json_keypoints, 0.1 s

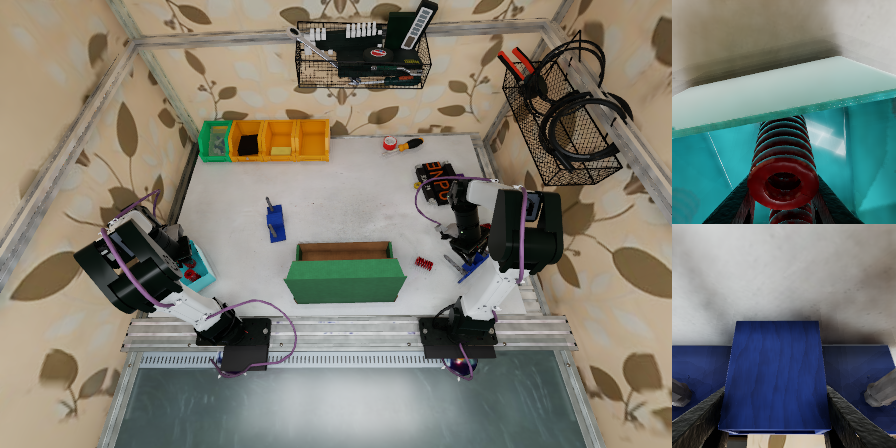R 203 -387 46, -43 -34 -84, 62 -78 0, 44. L 196 484 52, -1 1 -100, 39 -92 -1, 29. Camera -114 -4 840, 49 3 -87, 0 -100 -4
{"right": {"points": [254.2, -346.3, 147.0, 183.2, -362.1, 46.4, 223.0, -412.1, 46.5]}, "left": {"points": [197.4, 483.0, 172.2, 205.9, 461.3, 52.0, 186.8, 506.1, 52.4]}}

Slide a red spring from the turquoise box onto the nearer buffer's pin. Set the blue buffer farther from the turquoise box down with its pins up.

{"right": {"points": [253.7, -345.7, 153.1, 197.2, -378.4, 51.8, 209.7, -394.0, 51.9]}, "left": {"points": [197.4, 482.6, 177.3, 200.3, 474.1, 57.3, 192.4, 492.5, 57.4]}}
